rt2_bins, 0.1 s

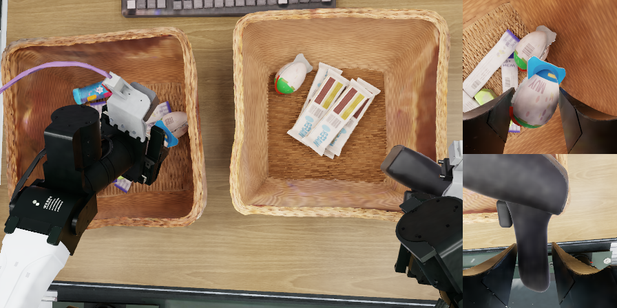R 205 -192 236, 40 -3 -92, -7 -100 0, 40. L 325 206 100, 50 -36 -79, -44 -89 12, 50. Camera 286 -11 855, 3 11 -99, 2 -99 -11

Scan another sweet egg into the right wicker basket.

0 128 128 128 128 128 128 255 128 128 129 127 127 127 120
